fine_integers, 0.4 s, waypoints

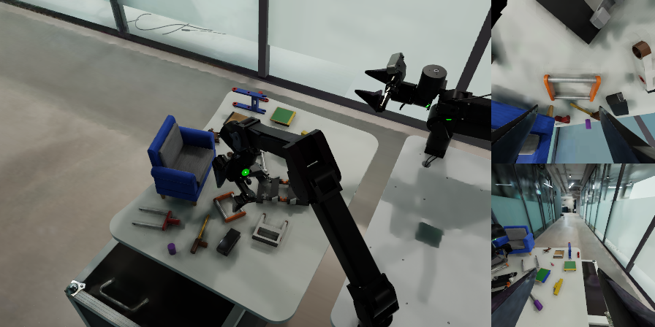R 248 -291 236, 100 1 -6, 1 -100 2, 94. L 463 130 49, 20 27 -94, -83 56 -1, 93. Camera 58 757 1024, 32 -58 -75, -88 -48 0
24772,-29117,23550,22776,348,21531,9380,46310,13046,4877,-13219,24968,2173,9330

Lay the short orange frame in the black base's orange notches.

24773,-29117,23551,22776,348,21532,9380,46469,14356,1403,-13167,25000,2364,9330
